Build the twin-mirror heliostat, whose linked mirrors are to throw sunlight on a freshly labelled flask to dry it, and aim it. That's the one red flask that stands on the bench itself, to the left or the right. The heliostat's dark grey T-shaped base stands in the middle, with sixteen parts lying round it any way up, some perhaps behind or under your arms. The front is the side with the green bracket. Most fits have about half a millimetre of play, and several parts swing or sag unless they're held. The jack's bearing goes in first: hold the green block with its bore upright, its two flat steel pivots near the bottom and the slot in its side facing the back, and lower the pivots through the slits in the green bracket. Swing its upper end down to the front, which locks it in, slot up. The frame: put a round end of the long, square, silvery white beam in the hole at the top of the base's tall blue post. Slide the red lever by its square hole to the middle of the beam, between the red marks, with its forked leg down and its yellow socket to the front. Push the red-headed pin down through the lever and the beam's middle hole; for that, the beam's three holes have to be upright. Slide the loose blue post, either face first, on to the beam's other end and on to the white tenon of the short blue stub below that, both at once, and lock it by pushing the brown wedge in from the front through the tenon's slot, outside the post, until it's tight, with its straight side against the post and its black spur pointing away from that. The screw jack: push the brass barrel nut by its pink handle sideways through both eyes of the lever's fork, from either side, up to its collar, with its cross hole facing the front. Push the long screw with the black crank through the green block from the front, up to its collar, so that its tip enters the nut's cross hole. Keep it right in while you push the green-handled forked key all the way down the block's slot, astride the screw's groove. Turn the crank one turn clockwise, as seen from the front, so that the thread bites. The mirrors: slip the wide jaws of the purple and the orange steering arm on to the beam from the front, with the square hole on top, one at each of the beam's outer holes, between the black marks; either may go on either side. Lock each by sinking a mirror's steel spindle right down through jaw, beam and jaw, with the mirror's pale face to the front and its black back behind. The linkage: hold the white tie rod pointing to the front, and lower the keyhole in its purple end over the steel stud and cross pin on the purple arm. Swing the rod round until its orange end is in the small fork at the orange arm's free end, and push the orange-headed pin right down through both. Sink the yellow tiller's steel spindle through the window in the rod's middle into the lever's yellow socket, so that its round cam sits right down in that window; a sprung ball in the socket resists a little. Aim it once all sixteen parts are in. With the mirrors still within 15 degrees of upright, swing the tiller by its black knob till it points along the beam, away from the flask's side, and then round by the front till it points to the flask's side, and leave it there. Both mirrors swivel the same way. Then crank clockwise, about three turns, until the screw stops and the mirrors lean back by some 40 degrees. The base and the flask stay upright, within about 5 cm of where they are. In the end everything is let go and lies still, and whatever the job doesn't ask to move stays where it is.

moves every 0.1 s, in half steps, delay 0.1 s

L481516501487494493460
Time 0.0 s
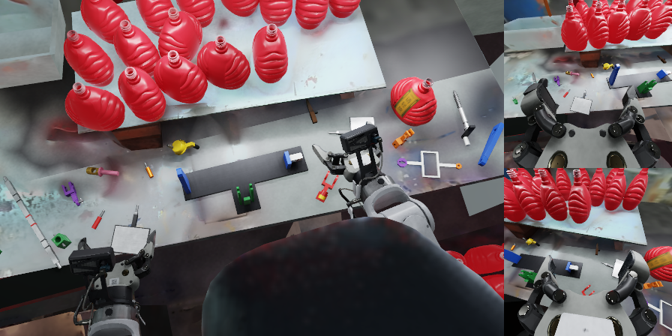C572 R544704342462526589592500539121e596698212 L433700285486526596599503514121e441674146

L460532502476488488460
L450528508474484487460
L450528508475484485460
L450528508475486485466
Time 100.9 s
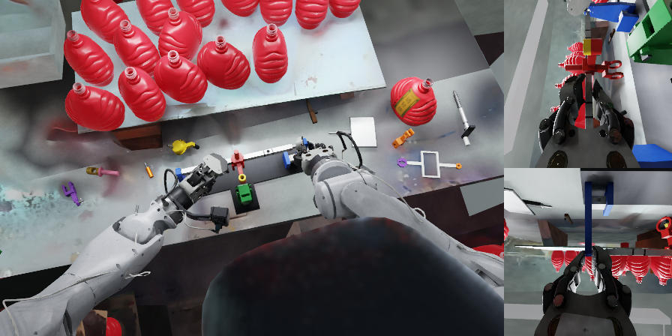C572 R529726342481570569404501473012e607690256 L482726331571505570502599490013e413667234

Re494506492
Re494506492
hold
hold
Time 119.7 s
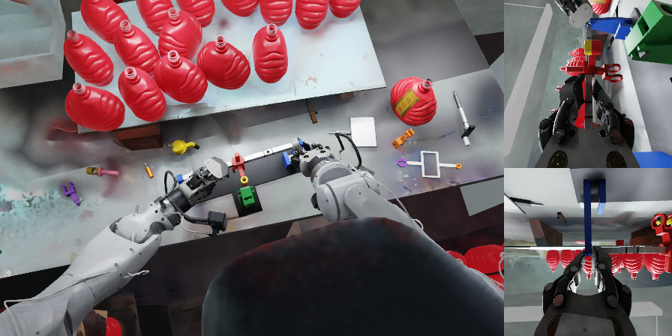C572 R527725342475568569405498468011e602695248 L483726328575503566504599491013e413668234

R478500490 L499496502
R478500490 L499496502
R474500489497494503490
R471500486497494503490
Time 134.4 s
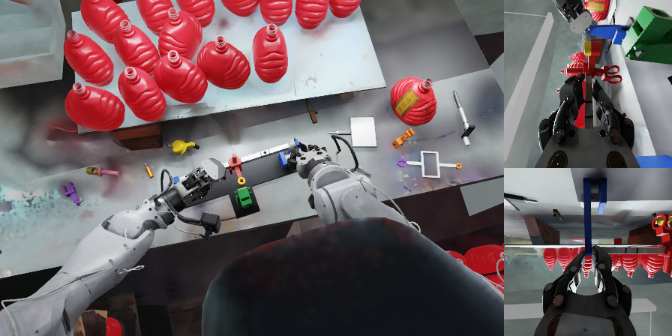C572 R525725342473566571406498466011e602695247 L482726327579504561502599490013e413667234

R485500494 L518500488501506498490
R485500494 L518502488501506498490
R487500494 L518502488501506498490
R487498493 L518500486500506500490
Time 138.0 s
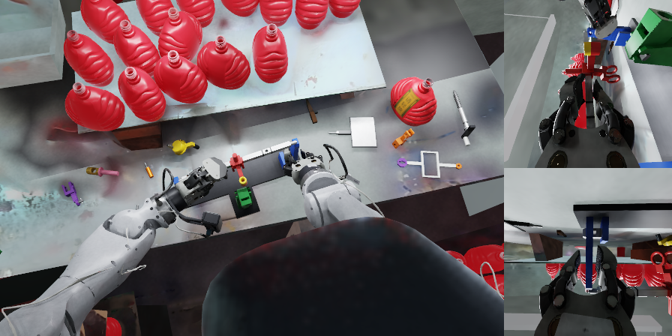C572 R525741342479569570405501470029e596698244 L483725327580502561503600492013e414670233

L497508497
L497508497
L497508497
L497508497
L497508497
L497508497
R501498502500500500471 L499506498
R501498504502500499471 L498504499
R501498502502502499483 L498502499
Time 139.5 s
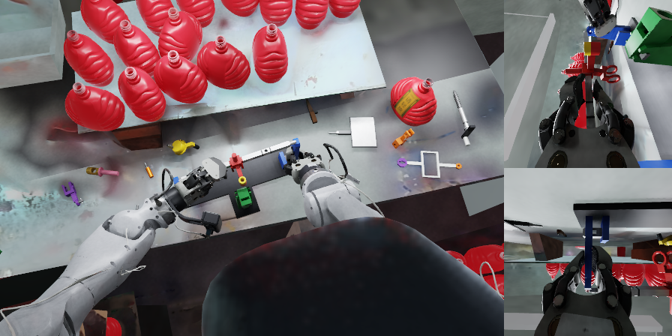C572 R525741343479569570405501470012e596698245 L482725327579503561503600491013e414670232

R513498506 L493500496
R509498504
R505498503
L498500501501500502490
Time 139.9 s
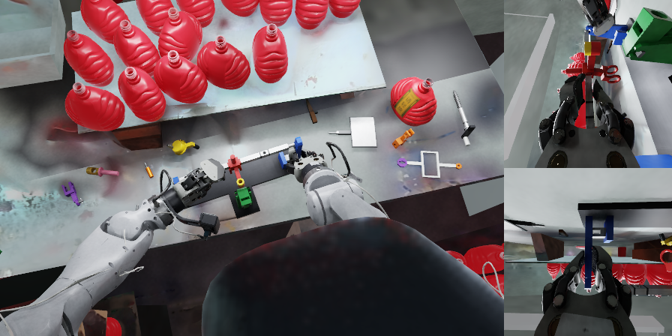C572 R527741343479569570405502470012e597698245 L481726326579503561503600491013e413670232

L498502501501500504490
L498504501500500506490
L499506502498500508490
L499504502
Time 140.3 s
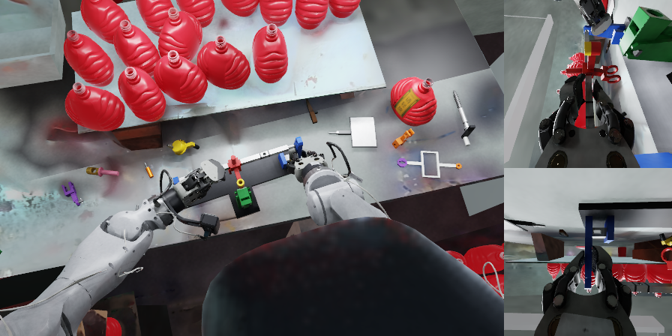C572 R527741344479569570405502470012e597698245 L481726326579506561500600491013e413670232

Le498504493
Le500506492
L498496501
L498496501
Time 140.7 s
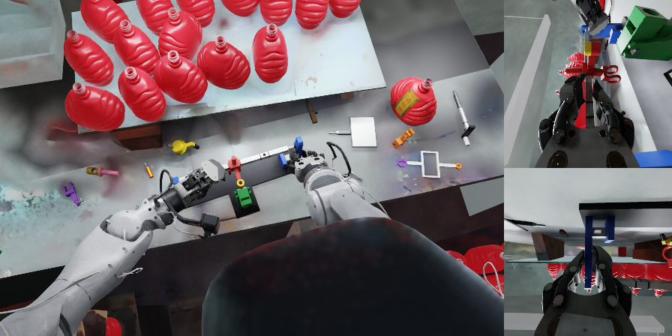C572 R527741344480569570405502470012e597698245 L481727326579507560498600490013e413670231

hold
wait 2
R498498499502496501490 L499496504502498501490
R498498499502494501490 L498496506502496499490
R498496499501494502490 L500494506
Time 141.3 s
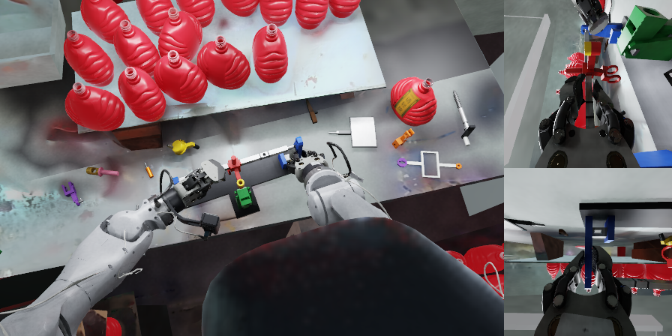C572 R527741344478568570405502469012e598697244 L481727326579507561498600490013e413670231

R498496501501492502490 L502494507
R498496501 L502496507
R498496499 L501496504
R498496499 L501494504
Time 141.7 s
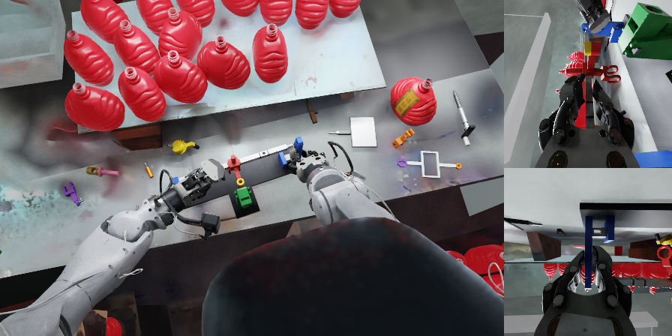C572 R527741344475568569406501466012e599697244 L481727327579507562499600491013e413670231

R498496501 L503494505
R498496501 L503494505
R498496501 L501496504
R498496501 L501496502
R498496501 L502496501
R498496501 L502496501
R498496501
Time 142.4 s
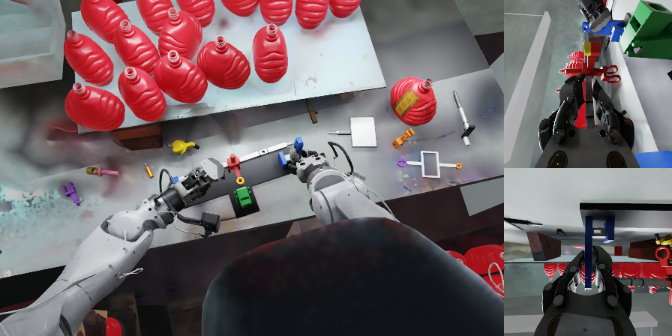C572 R527741343475568569406501465012e599697244 L481726327578507562499600491013e413670231

R498496501
hold
R500500500 L502500499
R502504501499500498490 L503500497500502500490
R496504499
R490502497
R489502495
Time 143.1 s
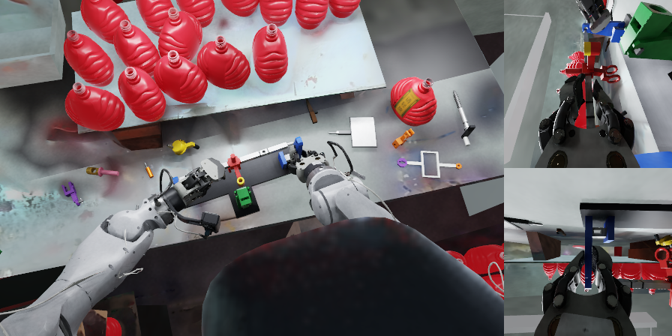C572 R527741344476568569406502465012e599697245 L481726327579506562499600491013e413670231

R491502496
R493504496
R494504498
R496504499
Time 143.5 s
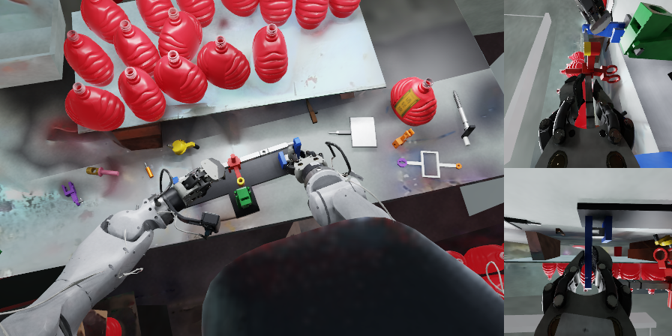C572 R526741343476568569406502465012e598697245 L481726327579506561499600491013e413670231

hold
hold
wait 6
R497502497
R493502496
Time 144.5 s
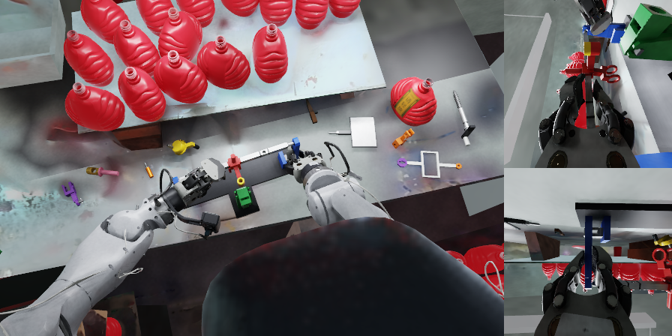C572 R525741343476568569406502465012e598697245 L481726327579506561499600491013e413670231

R489502495
R486504492 L500502500
R484506492
R486506492
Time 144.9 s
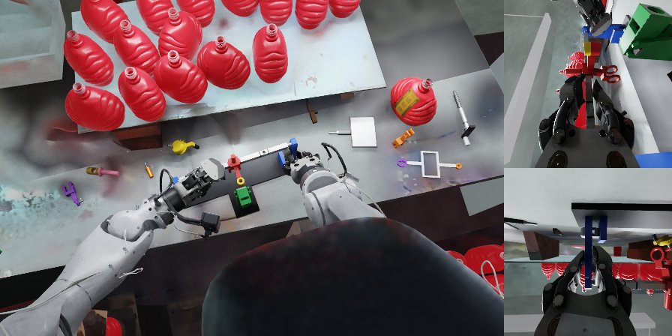C572 R523741343476568569406502466012e597698245 L481726327579507561499600491013e413670231

R489506493
R491508494
R493508494
R495508495
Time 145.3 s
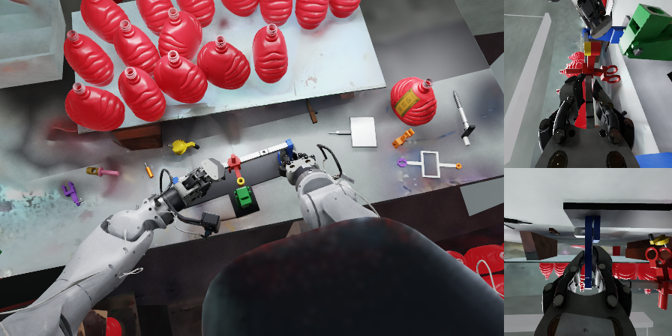C572 R521741342476568570406502466012e595698245 L481726327579506561499600491013e413670231

R500500500500500500490
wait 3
R499500498499500502490
R497500495498500506490
R495502495
R493502494
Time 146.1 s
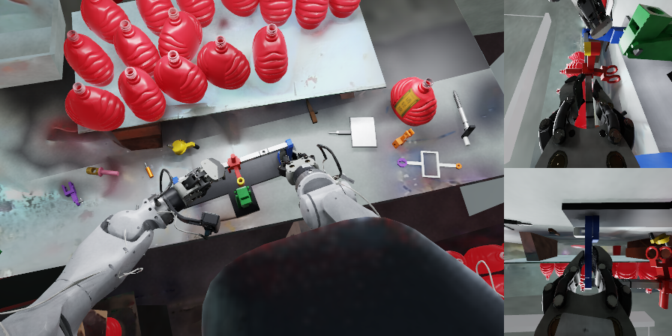C572 R521741342475567570406500466012e595698245 L481726327579506561499600491013e413670231

R495502495
R497502495
R497502495
R497500495
R497500495
R497502495
R497502495
R497500497
R500500500
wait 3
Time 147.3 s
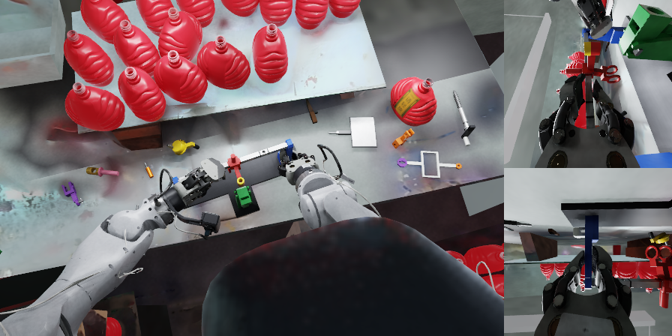C572 R521741342475567569406500466012e595698245 L481726327579506561499600491013e413670231

R500500500500500500514
R500500500500500500514
R500500500500500500512
R505510497
R505510497
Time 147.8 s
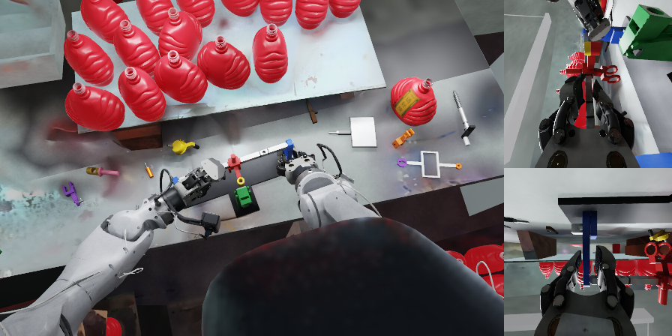C572 R520739342474566570406499466025e595698245 L481726327579506561499600491013e413670231

R505508497
R502506499
R502504499
hold
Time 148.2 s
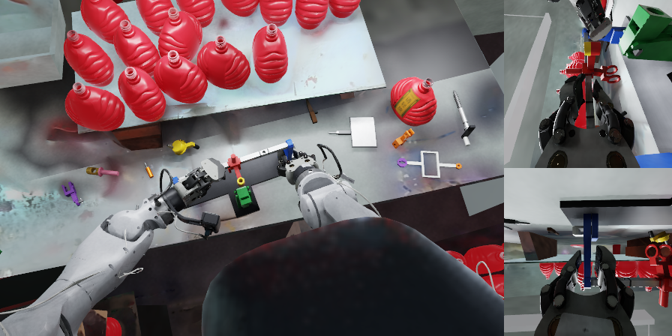C572 R520740342474567570406499466025e595698245 L481726327579506561499600491013e413670231

hold
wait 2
R506486487
R510474472
R513466466
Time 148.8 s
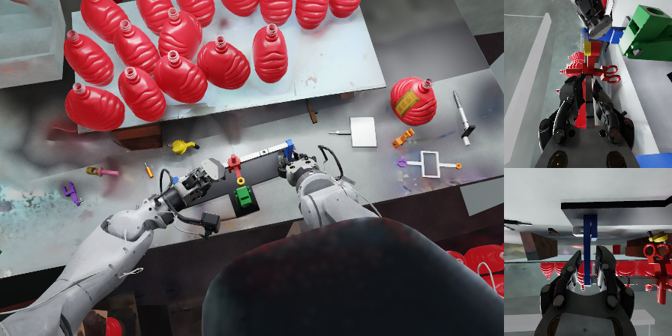C572 R521739340474567569406499466025e596698244 L481726327579506561499600491013e413670231

R515466467
R509478482
R505492495
R504498501
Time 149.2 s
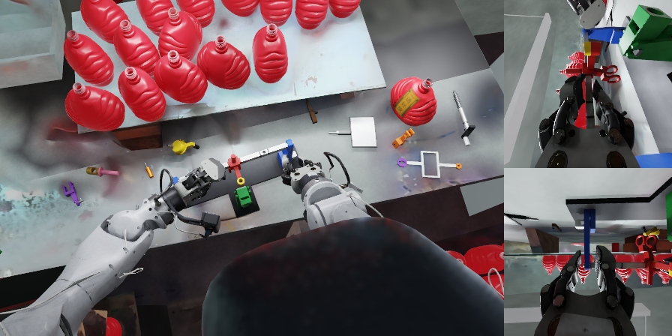C572 R523734335474567569406499466025e600697241 L481726327579506561499600491013e413670231

hold
R501498502
R503498503
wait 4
Le497478520
Le497458543
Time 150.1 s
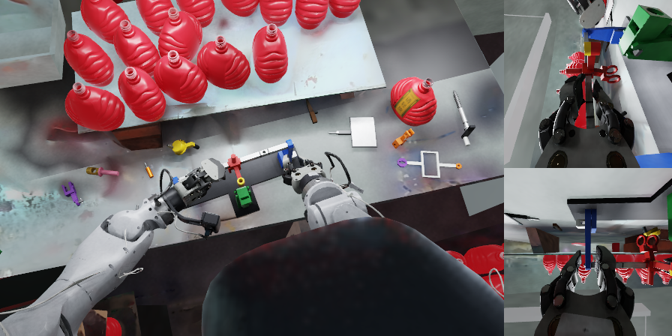C572 R523734335474567570406499466025e600697241 L481726327578506562499600491013e413669232

Le500462539
hold
L497498503
L495498503
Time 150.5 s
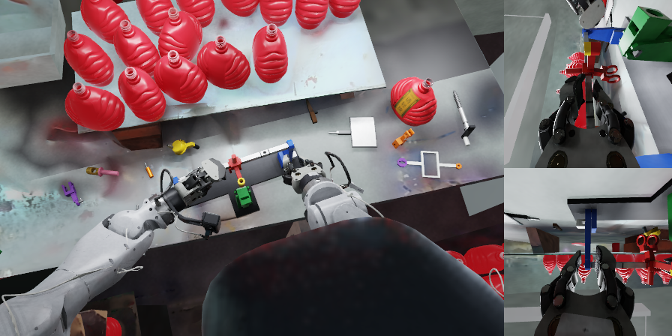C572 R523734335474567570406499466025e600697241 L481726327579506561499600491013e413665236

L495498503
L495498503
L495498503
L495498503
L495498503
L495498503500498500520
L495498503500498500520
L495496505501498498516
L489492511
L492498506
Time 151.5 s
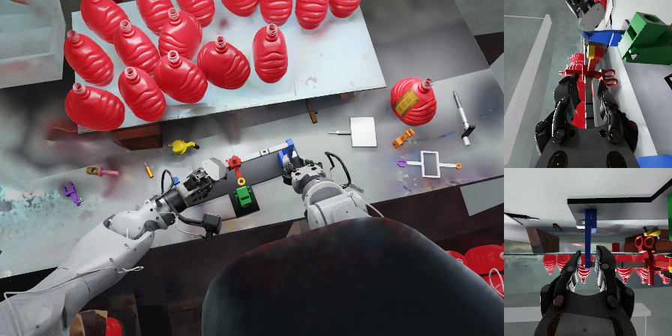C572 R523734335474567570406499466025e600697241 L482726327579506561499600491031e413665237

L495498503
L497498503
L480496489
L463496474
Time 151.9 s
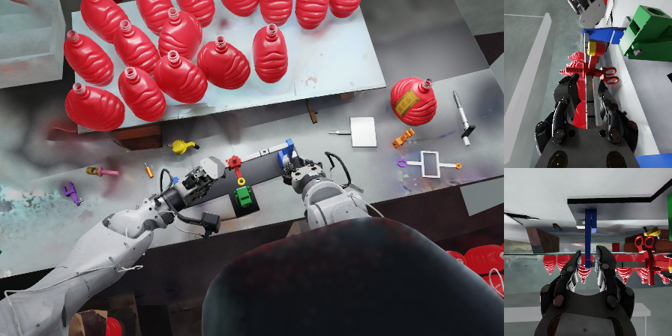C572 R523734335474567570406499466025e600697241 L481726327579506561499600491031e412664237

L457478468
L463456469
L475428485
L492410498e455452465
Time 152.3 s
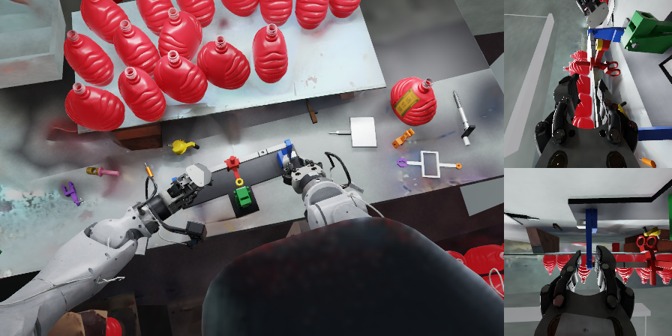C572 R523734335474567570406499466025e600697241 L473720321579507561499600490031e405659231

L502438501e475474477
L499474502
hold
hold
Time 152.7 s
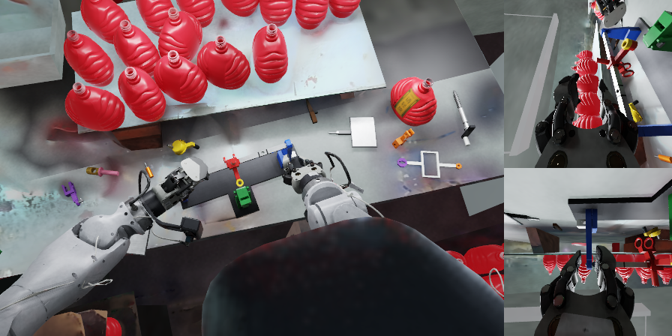C572 R523734335474567570406499466025e601697241 L473711321579506561500600491031e400654228

hold
R520508478493502496500
R540516457485502494500
R532514465488502497500
R540522490481504495500
R555532502470504490500
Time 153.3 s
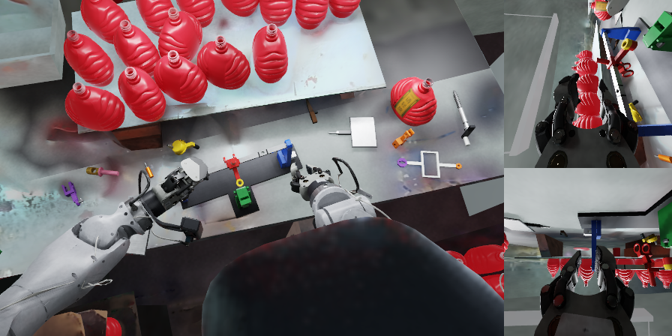C572 R529736329477574563406499467025e604696240 L473711321579506561499600491031e400653228

R544516514482504491500
R530512535485504494500e486500529
R528522549479504494500e473500547
R532518560479506494500
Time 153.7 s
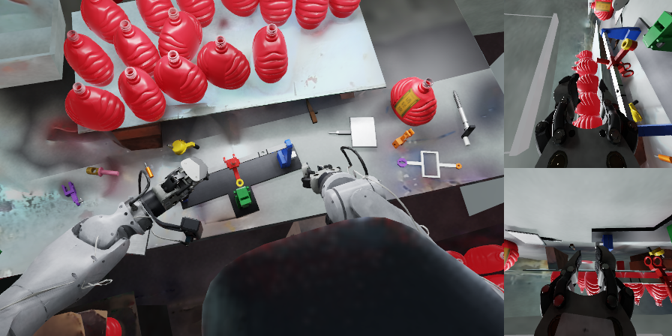C572 R537742332483585551405500469025e604695246 L473711321579506561499600491031e400653228

R522514564481504495500
R517514571483504495500
R516512574483504493500
R506506547490504497500
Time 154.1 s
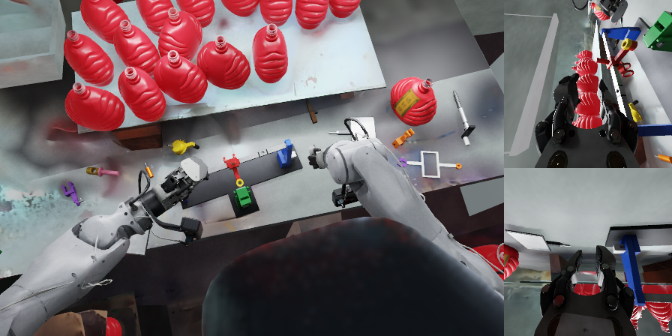C572 R543746345489592538404500471025e598693258 L473711321579506561499600491031e400653228

R497504549492502498500
R495510559490502497500e463474561
R496506569490502497500
R495502548494500498500
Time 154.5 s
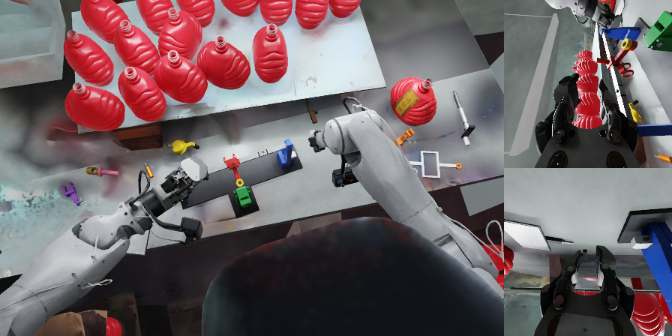C572 R544748356491594532404500473025e591689268 L473711321579506561499600491031e400653228

R492502537496502501500
R491504535496500501500
R493502535496500499500
R492500529
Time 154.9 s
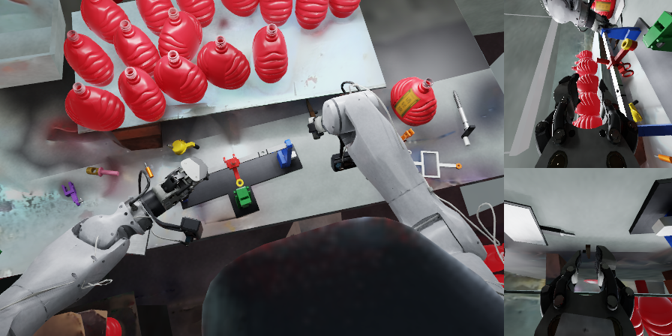C572 R544748364492595529404500474025e586684276 L473711321579506561499600491031e400653228

R492500521496500499500
R493502517
R494500515
R493502513
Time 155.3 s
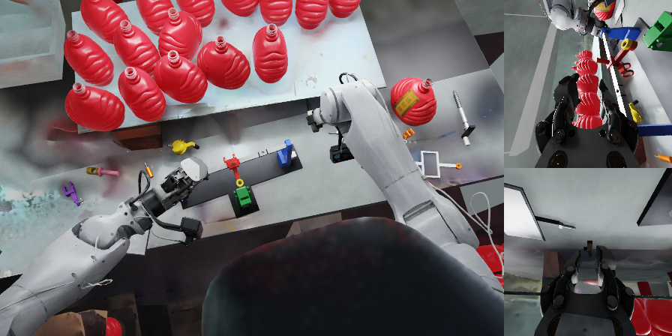C572 R544749368493596527403500474025e581681280 L473711321579506561499600491031e400653228

R494502515498500499500
R494502515e486478521
R494498509
hold
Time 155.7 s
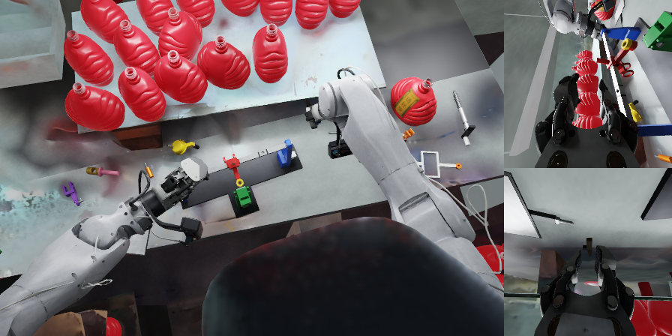C572 R543749371493596526404500474025e579678283 L473711321579506561499600491031e400653228

hold
hold
hold
R499514504
R498526506
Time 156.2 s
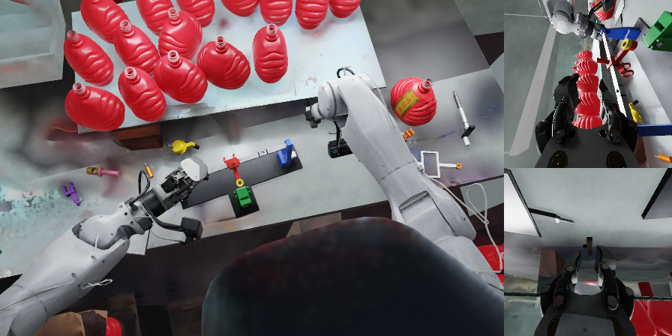C572 R543749372493596527403500474025e579678283 L473711321579506561499600491031e400653228

R495528503
R491522502
R493516502
R494514500
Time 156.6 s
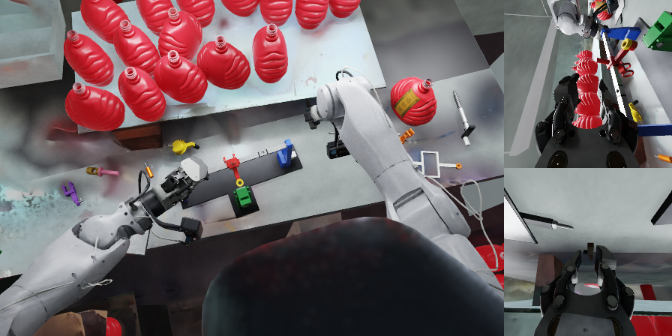C572 R543754373494596526403501474025e576677284 L473711321579506561499600491031e400653228

R496510501
R496510501
R495512503
R495514503
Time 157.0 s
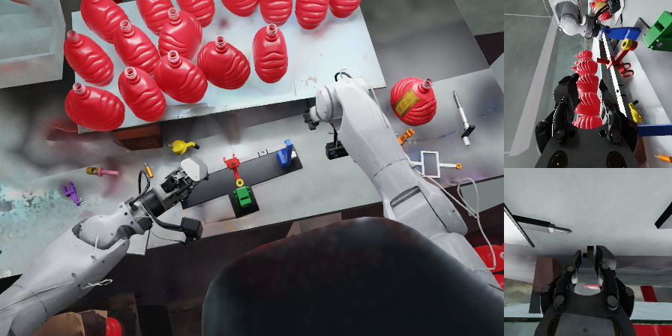C572 R543756373493596526403500474025e575676285 L473711321579506561499600491031e400653228

R496510501
R496504501498500499474
R496500501498500499474
R496498499500498500486
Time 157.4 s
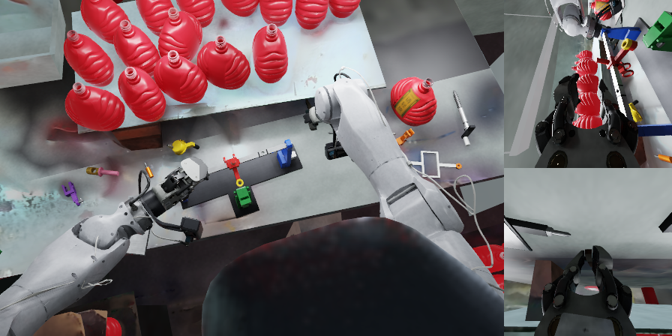C572 R543758373494596526403500475013e573675286 L473711321579506561499600491031e400653228

R496500499500498500488
R499502498500500500488
R501504498500500500488
hold
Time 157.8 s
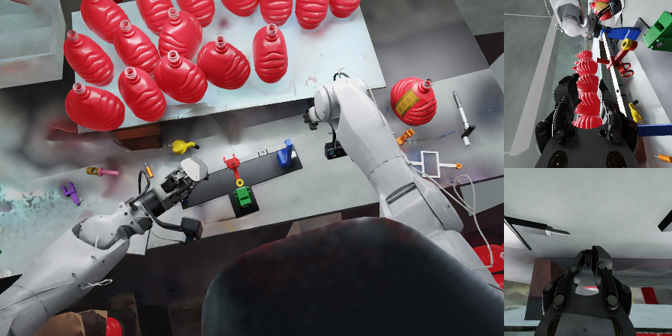C572 R542758373494596526403500474012e573675286 L473711321579506561499600491031e400653228

hold
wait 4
R499470487
R501440473504500501490
R503446457510498503490
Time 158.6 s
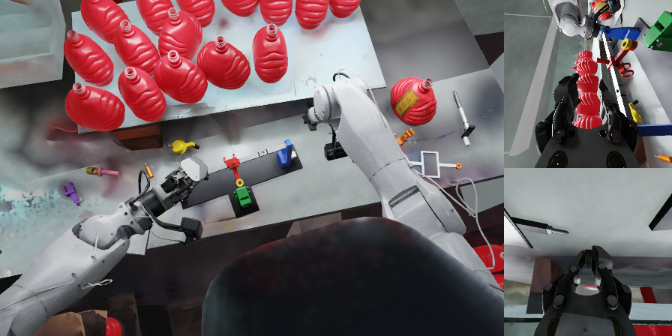C572 R541754371493596526403500474012e576677283 L473711321579506561499600491031e400653228

R508468440510498503490
R509480428508498502490
R508486453506498502490
R505490452508498500490
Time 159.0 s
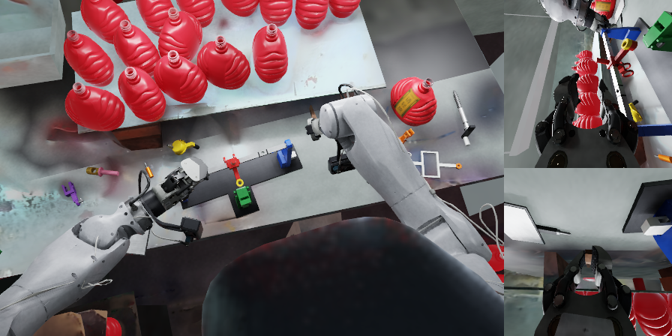C572 R542747360491595531404500473012e589686273 L473711321579506561499600491031e400653228

R502486438512500503490
R499488425512498503490
R505494450508498502490
R499498450510498503490
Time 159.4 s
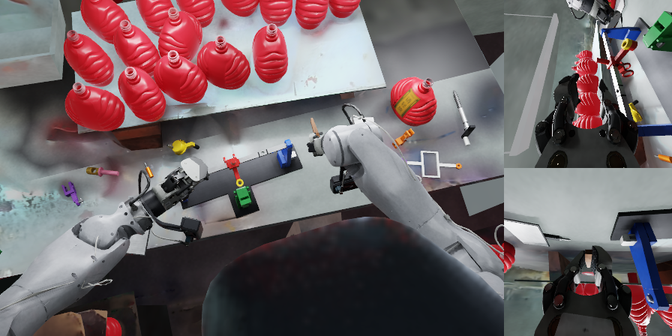C572 R542744349489592538404501472012e598690263 L473711321579506561499600491031e400653228

R495496439514500504490
R492500421514496504490
R495502447510496503490
R495502447510498503490
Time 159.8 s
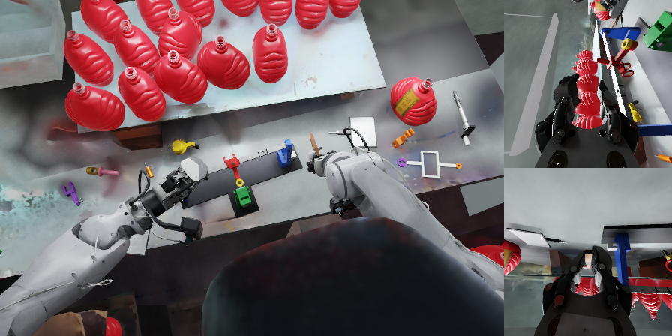C572 R540743338486587547404501471012e605692253 L473711321579506561499600491031e400653228

R494498438515498504490
R490504421513496506490
R495506441508498502490
R489516456510498503490
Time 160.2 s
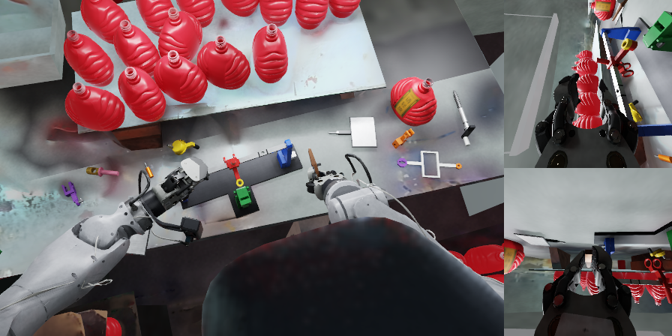C572 R539743327483582555405501469012e610692242 L473711321579506561499600491031e400653228

R483522464515498504490
R482530458509498504490
R484524465507498504490
R488516476508498502490e490508460
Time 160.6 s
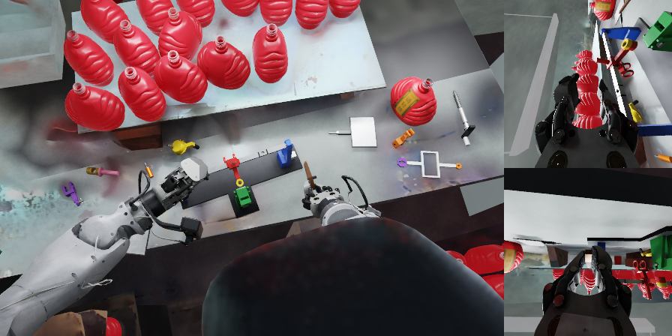C572 R536746321480576562405502468012e611693234 L473711321579506561499600491031e400653228

R489516489e482510473
R491514502501500502490
R493508513
R493508511
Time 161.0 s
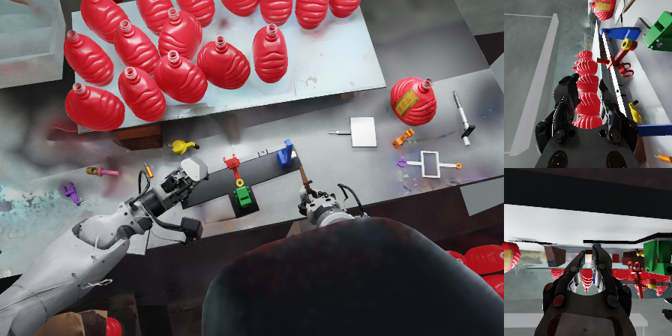C572 R534748319479573565406502467012e609694230 L473711321579506561499600491031e400653228

R489506511502500501490
R487504511
R492504506
R497500505
